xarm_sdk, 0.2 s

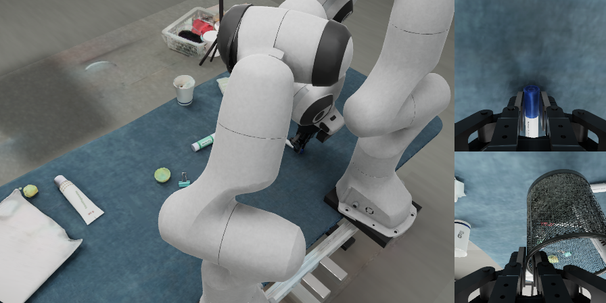R 434 -329 163, 18 71 -68, -98 17 -8, 7. L 236 -257 26, 15 0 -99, -4 100 0, 15. Camera -274 504 963, 51 -45 -74, -66 -75 0
right.set_servo_cartesian([434.2, -328.8, 162.8, -173.2, 47.0, -95.0])
right.set_gripper_position(65)
left.set_servo_cartesian([235.8, -257.4, 26.3, -179.9, 8.4, -177.4])
left.set_gripper_position(148)

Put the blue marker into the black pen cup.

right.set_servo_cartesian([434.2, -328.7, 162.8, -173.2, 47.0, -95.0])
right.set_gripper_position(0)
left.set_servo_cartesian([236.2, -257.4, 39.1, -179.9, 8.4, -177.4])
left.set_gripper_position(2)
